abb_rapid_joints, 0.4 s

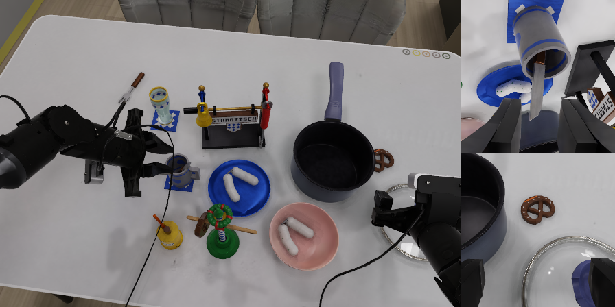R joints -7 87 -40 -56 -6 49, 393 -318 119, 76 -1 -65, 2 -100 4, 75. L joints -7 104 -73 -40 46 -81, 406 133 128, 32 -49 -81, 95 18 27, 25. Camera 116 -37 698, 49 7 -87, 14 -99 0
T_ROB_R: MoveAbsJ [-6.6,87.4,-39.8,-56.0,-6.0,49.4], vmax, fine, tool0;
T_ROB_R: g_MoveTo 75.0;
T_ROB_L: MoveAbsJ [-6.9,103.8,-73.5,-39.6,45.9,-80.7], vmax, fine, tool0;
T_ROB_L: g_MoveTo 24.5;

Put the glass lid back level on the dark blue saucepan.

T_ROB_R: MoveAbsJ [-17.1,89.6,-36.3,-58.7,-14.5,46.5], vmax, fine, tool0;
T_ROB_R: g_MoveTo 77.2;
T_ROB_L: g_MoveTo 24.7;
